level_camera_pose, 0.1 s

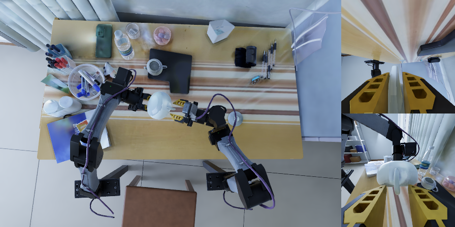R 23 988 109, -96 11 28, 27 -3 96, 37. L -78 1075 140, 75 63 -19, 28 -4 96, 19. Camera 1173, 1 100 9, 100 -1 0
R506747277404511528527497596037 L481769285575563481528496596019

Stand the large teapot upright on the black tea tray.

R505746277404510527527497596036 L481769285575563481528496596000
